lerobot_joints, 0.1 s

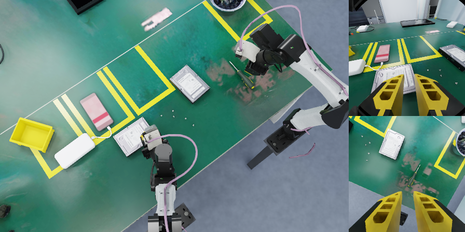R joints 9 75 84 -77 -2 -21, 268 -263 243, 36 10 -93, 49 -87 9, 21. L joints -34 73 19 30 -20 -9, 315 162 109, 90 -20 -38, -22 -98 1, 20. Camera -20 297 1413, 24 -18 -95, -60 -80 0
{"right_j1.pos": 8.8, "right_j2.pos": 75.1, "right_j3.pos": 84.0, "right_j4.pos": -77.3, "right_j5.pos": -2.4, "right_j6.pos": -21.0, "right_grip.pos": 22, "left_j1.pos": -34.4, "left_j2.pos": 72.7, "left_j3.pos": 18.8, "left_j4.pos": 29.7, "left_j5.pos": -20.1, "left_j6.pos": -9.1, "left_grip.pos": 21}

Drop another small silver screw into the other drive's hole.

{"right_j1.pos": 14.1, "right_j2.pos": 76.5, "right_j3.pos": 81.8, "right_j4.pos": -74.6, "right_j5.pos": -0.7, "right_j6.pos": -24.8, "right_grip.pos": 21, "left_j1.pos": -28.9, "left_j2.pos": 65.9, "left_j3.pos": 22.8, "left_j4.pos": 12.6, "left_j5.pos": -14.0, "left_j6.pos": -6.4, "left_grip.pos": 22}
